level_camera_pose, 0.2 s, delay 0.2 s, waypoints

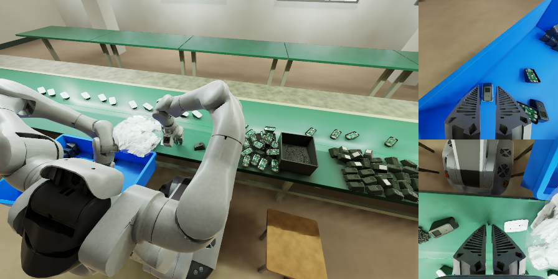R -182 728 691, 5 94 33, -99 0 16, 16. L -537 785 355, -36 89 -27, -60 0 80, 46. Camera 751, 0 71 70, 100 -1 0
R454682423505594533401500516016 L366696339464589473440500580046

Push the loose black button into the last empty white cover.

R454683423505594534401500515015 L366695338464589473440500580046
